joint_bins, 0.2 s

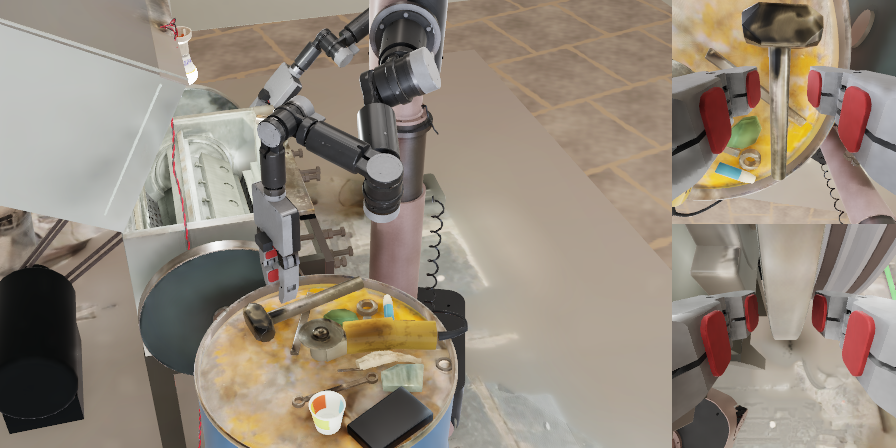R joints -95 64 -134 88 -11 -30 -142, 531 -336 -84, 61 24 -76, 35 -94 -1, 62. L joints -62 -20 61 -126 -76 99 -63, 238 606 99, 0 -1 -100, 58 -81 1, 55. Torso joints 207. Base. Head 14 58. Camera -61 1996 1378, 10 -79 -61, -99 -12 0

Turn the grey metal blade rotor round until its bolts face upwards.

126 131 131 123 124 134 127 147 128 128 128 128 128 128 128 132 128 128 128 128 128 128
